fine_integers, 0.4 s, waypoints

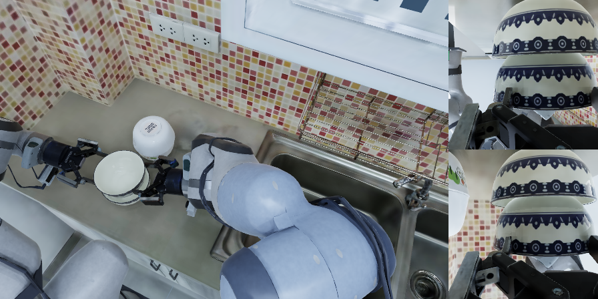R 340 375 128, -16 94 -30, -99 -17 0, 88. L 320 496 121, 18 -95 -27, 98 19 2, 88. Camera 65 -30 962, 48 22 -85, 42 -91 0
34031,37535,12790,-15787,13264,11525,8800,31987,49569,12070,12550,14913,-9313,8800

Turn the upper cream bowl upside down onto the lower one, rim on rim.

32981,40195,14056,-14226,14639,14446,8800,31327,47557,13809,11035,15974,-12475,8792
